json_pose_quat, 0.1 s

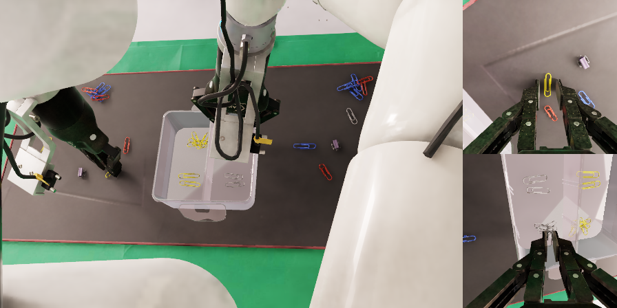R 428 -40 42, 1 24 -97, 8 97 24, 8. L 391 150 17, 0 0 -100, 50 86 0, 20. Camera 4 -205 865, 42 18 -89, 5 -98 -17
{"right": {"position": [0.428, -0.040, 0.042], "rotation": [0.000, -0.040, -0.992, -0.121], "gripper": 0.008}, "left": {"position": [0.391, 0.150, 0.017], "rotation": [0.001, -0.261, -0.965, -0.001], "gripper": 0.020}}

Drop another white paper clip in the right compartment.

{"right": {"position": [0.427, -0.041, 0.046], "rotation": [0.002, -0.032, -0.992, -0.120], "gripper": 0.020}, "left": {"position": [0.391, 0.150, 0.014], "rotation": [0.001, -0.264, -0.964, -0.001], "gripper": 0.000}}
